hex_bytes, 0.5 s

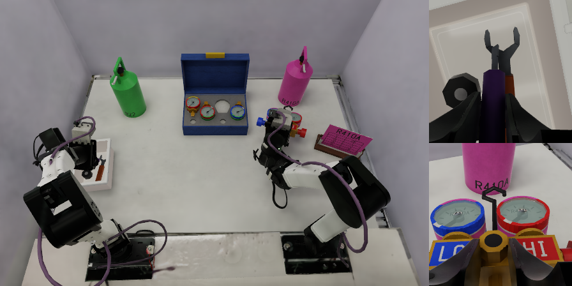R 240 783 561, 39 4 92, 92 -10 -38, 22. L -431 873 458, 7 79 61, 99 0 -12, 18. Camera 939, 0 85 52, 100 0 0

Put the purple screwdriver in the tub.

4B279699F6E47E1877FFF7CF8218017E87ED7EAFFF
